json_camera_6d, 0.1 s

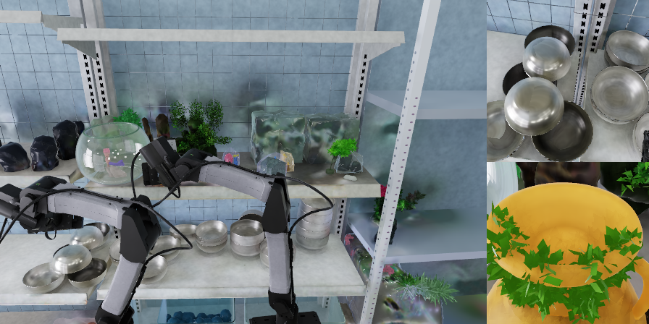R -240 25 1066, -27 -6 96, 96 -11 26, 93. L -515 164 985, -12 19 98, 99 -8 14, 94. Camera 833, 1 -92 -38
{"right": {"position": [-0.240, 0.025, 1.066], "rotation": [-0.087, -0.992, -0.090, 0.960, -0.107, 0.260], "gripper": 0.093}, "left": {"position": [-0.515, 0.164, 0.985], "rotation": [-0.106, -0.979, 0.174, 0.987, -0.083, 0.137], "gripper": 0.094}}

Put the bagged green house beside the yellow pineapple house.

{"right": {"position": [-0.236, 0.027, 1.061], "rotation": [-0.092, -0.991, -0.095, 0.962, -0.114, 0.247], "gripper": 0.094}, "left": {"position": [-0.515, 0.164, 0.985], "rotation": [-0.106, -0.979, 0.173, 0.987, -0.083, 0.137], "gripper": 0.094}}
